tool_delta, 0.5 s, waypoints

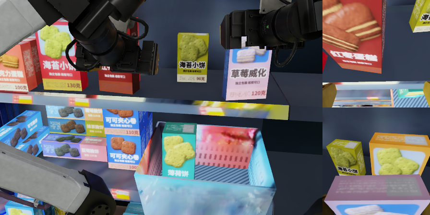R 178 93 605, -13 25 96, 99 0 13, 87. L -78 150 593, 14 54 83, 99 1 -17, 94. Camera 479, 0 38 93, 100 1 0

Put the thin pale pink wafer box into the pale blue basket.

R503512466491495507489 L500500500500500500500
